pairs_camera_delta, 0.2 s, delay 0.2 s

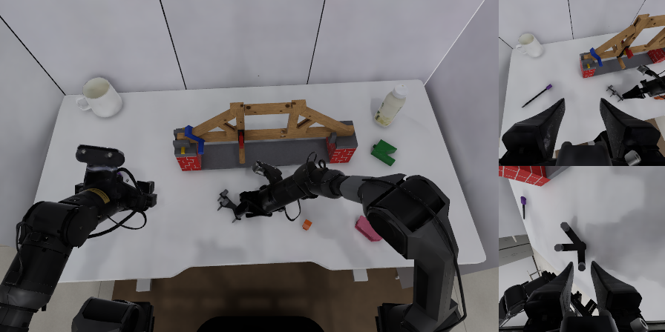R -12 118 831, -69 41 60, 72 27 64, 28. L -231 38 638, 12 -19 97, 99 14 -10, 59. Camera 834, -2 -44 -90

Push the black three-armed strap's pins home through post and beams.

R: position x=-6 y=+3 z=+6 rotation rx=+1.3 ry=+0.0 rz=-0.3 grip=-1 | L: grip=+1
